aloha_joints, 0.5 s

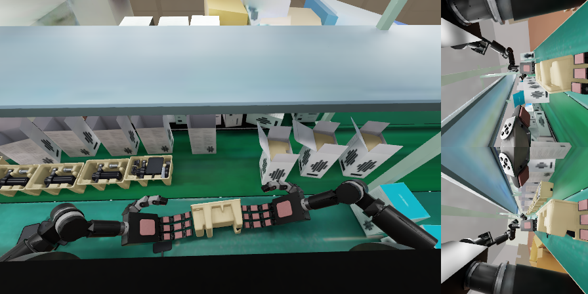R joints 128 -56 -142 -77 82 63 108, 423 -174 200, 76 63 -15, -63 65 -42, 117, tips -38 84 167, 70 207 223, 69 229 194, 67 252 165. L joints 63 54 137 91 -67 -56 52, 385 175 198, 89 -44 -10, 44 77 46, 117, tips -33 -92 163, 56 -213 207, 55 -234 178, 52 -257 149. Torso joints 34. Base. Camera 114 -1 938, 61 -2 -79, -3 -100 1
[1.104, 0.935, 2.399, 1.591, -1.178, -0.984, 0.911, 0.96, -0.033, -0.092, 0.163, 0.056, -0.213, 0.207, 0.055, -0.234, 0.178, 0.052, -0.257, 0.149, 2.230, -0.973, -2.474, -1.352, 1.428, 1.097, 1.884, 1.00, -0.038, 0.084, 0.167, 0.070, 0.207, 0.223, 0.069, 0.229, 0.194, 0.067, 0.252, 0.165, 0.034, 0.000, 0.000, 0.000]

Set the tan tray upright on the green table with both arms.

[1.099, 0.932, 2.396, 1.597, -1.180, -0.992, 0.908, 0.96, -0.032, -0.092, 0.163, 0.056, -0.213, 0.207, 0.055, -0.234, 0.177, 0.053, -0.257, 0.149, 2.234, -0.970, -2.471, -1.362, 1.427, 1.104, 1.894, 1.00, -0.038, 0.084, 0.167, 0.069, 0.206, 0.223, 0.069, 0.228, 0.193, 0.067, 0.252, 0.165, 0.034, 0.000, 0.000, 0.000]
